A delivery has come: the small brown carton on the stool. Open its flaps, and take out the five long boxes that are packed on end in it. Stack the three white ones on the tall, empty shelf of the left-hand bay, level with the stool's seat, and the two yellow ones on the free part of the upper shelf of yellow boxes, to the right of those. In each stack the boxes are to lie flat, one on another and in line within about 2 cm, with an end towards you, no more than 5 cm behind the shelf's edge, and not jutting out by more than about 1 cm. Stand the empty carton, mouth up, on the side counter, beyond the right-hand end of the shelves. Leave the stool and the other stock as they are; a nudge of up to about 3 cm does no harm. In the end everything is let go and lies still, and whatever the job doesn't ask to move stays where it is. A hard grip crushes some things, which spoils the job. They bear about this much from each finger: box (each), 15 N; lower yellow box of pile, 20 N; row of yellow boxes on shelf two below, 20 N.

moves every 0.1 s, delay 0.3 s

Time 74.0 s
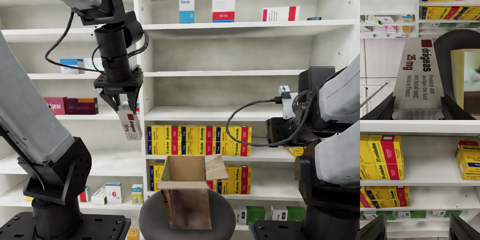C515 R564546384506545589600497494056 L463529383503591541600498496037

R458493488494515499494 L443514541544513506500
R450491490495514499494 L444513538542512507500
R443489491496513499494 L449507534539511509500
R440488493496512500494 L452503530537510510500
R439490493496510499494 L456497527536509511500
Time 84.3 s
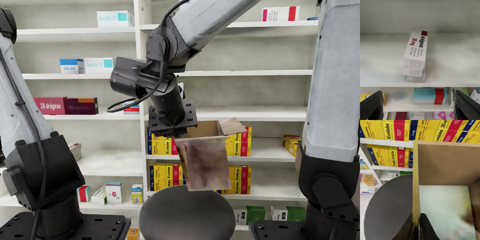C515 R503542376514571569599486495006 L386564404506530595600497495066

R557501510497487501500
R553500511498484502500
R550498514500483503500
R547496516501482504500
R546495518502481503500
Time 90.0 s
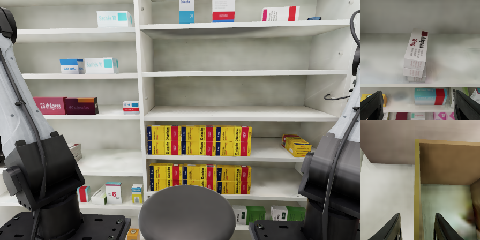C515 R660549434510572569599491495031 L386564404506530595600497495066

R495430474505498498500
R492431462507496500500
R492442441507497502500
R494454429506498504500
R495469432504499506500
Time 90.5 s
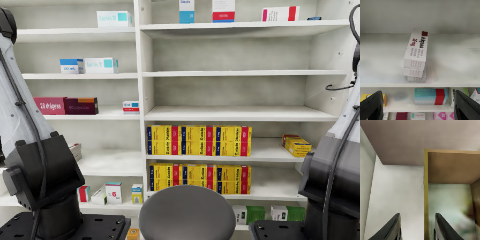C515 R656540431506572569600494497031 L386564404506530595600497495066

R496477441503499506500
R496484462502500504500
R496489476
R494489489
R494487494
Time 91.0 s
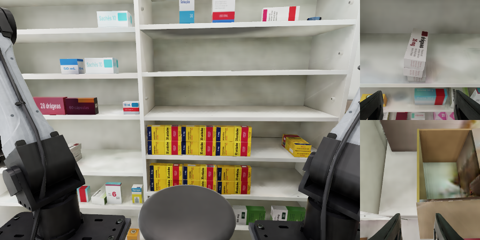C515 R658528406504569572600501494031 L386564404506530595600497495066

R495487496
R496487496
R496486496
R496486496
R497487496
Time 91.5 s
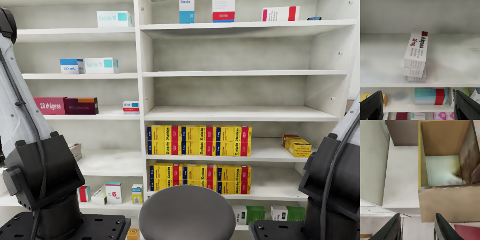C515 R657528403502569572600503495031 L386564404506530595600497495066

R498490497
R500496498
R501501498
R501503499
R501503499
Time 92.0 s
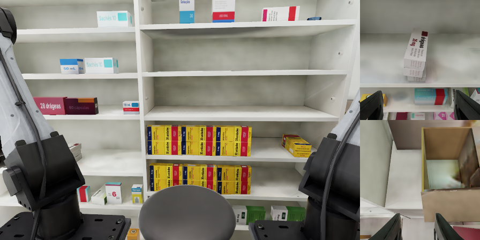C515 R656524402502568573600502496031 L386564404506530595600497495066

R501503500
R501503500
R501502500
R501502500
R501502500
R501502500
R501502500
R501502500
R501502500
R501502501
R501502501
hold
R501502501
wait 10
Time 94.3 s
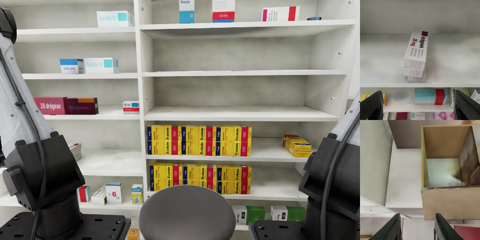C515 R656525402502568573600503495031 L386564404506530595600497495066

done
